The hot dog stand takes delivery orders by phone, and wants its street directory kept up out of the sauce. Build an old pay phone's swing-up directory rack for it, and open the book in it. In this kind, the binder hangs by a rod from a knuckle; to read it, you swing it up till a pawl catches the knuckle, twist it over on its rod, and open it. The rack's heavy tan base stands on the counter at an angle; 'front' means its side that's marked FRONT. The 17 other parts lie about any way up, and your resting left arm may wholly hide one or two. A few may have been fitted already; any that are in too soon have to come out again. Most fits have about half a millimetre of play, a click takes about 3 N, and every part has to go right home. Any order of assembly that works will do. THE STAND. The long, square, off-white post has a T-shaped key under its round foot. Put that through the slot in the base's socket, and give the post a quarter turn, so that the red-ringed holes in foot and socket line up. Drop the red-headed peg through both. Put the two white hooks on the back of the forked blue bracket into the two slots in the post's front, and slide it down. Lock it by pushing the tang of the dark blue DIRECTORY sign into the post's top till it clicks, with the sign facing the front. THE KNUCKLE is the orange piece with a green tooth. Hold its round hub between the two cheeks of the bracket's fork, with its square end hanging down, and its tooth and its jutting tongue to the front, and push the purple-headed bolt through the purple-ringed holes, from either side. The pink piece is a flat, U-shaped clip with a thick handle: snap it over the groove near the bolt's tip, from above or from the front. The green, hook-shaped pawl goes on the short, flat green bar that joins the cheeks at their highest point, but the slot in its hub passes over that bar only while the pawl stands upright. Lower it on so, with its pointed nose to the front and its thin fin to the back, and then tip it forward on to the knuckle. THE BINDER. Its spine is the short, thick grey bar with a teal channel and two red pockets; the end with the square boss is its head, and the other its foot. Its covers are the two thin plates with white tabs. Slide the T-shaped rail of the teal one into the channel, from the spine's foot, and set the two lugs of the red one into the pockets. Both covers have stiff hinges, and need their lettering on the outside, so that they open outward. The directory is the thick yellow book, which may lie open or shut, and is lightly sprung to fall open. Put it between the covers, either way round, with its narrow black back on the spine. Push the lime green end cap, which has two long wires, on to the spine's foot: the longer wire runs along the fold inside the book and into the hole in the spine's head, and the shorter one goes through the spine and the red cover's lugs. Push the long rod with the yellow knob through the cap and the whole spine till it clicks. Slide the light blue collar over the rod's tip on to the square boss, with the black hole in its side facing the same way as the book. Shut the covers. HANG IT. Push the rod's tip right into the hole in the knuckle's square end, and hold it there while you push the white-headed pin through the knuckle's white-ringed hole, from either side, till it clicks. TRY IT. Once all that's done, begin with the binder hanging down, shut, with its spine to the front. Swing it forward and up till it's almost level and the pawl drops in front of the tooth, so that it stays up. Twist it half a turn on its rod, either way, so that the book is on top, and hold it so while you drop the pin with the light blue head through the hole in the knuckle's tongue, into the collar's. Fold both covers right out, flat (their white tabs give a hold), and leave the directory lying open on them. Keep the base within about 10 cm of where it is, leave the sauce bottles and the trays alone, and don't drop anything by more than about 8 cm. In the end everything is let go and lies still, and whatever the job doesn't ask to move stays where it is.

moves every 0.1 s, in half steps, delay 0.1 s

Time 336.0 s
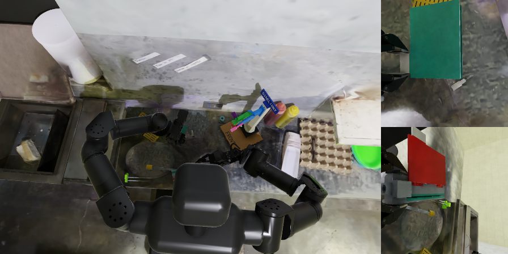C570 R512786295413542474474506596048e622734256 L485797333500600501593500463034e415705309

L469484499501536502490
L471484499501536502490
L472486497500536502490
L473486493500538502490
L472486495501536502490
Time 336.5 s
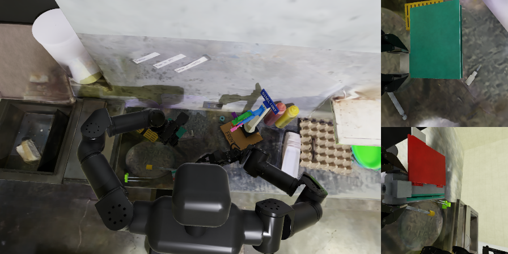C570 R512786295413542474474506596048e622734256 L477794332499600501575502434034e413700309

L475484494502536500490
L477484492500538500490
L478484490500538502490
L480486491501536502490
L478486490502536500490
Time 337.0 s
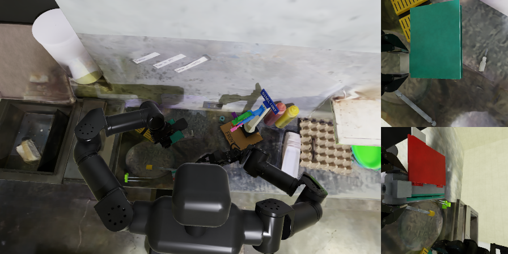C570 R512786295413542474474506596048e622734256 L470791330498600502549503413034e411697308

L478486489500538500490e483470492
L479486487500538502490e485460492
L475486486501538504490
L475488484500538502490
L478490482500538502490
